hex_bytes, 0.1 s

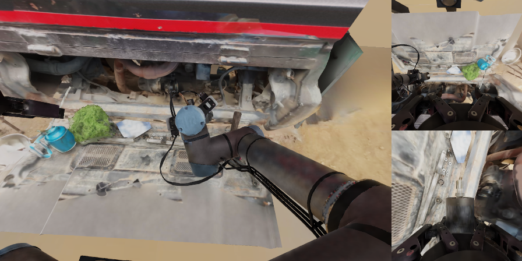R -3 633 447, 4 80 59, -20 -57 79, 71. L -347 342 257, 5 87 49, -100 0 9, 88. Camera 763, 0 85 52, 100 0 0

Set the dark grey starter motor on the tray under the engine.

7FC80280A800800800A68800800800800800800000
